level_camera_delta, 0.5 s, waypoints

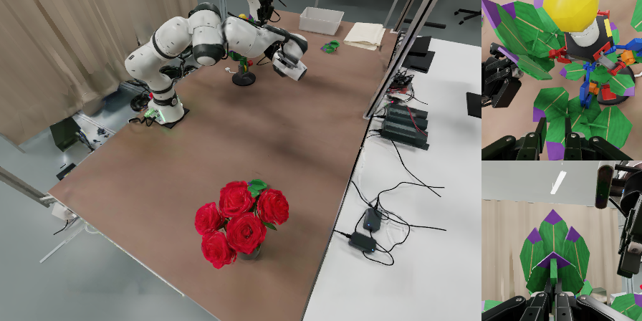R 61 565 1251, -64 -19 74, 75 1 66, 7. L 111 548 1356, -12 86 -49, -49 38 78, 24. Camera 866, -2 80 60, 100 3 0

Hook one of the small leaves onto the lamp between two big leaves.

R502509502511499510493 L500500500500500500500
